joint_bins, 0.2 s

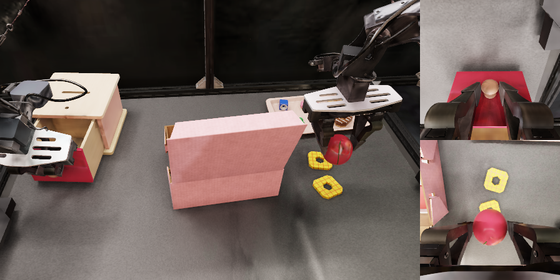R joints -21 -8 36 0 61 64, 100 -205 104, -1 -1 -100, 8 -100 1, 49. L joints 13 -28 66 35 48 -92, 122 309 64, 42 -5 -90, 13 99 0, 23. Camera -314 55 530, 73 -6 -69, -8 -100 0

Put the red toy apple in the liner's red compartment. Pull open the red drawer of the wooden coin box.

118 139 108 128 137 118 26 126 128 127 128 129 127 0
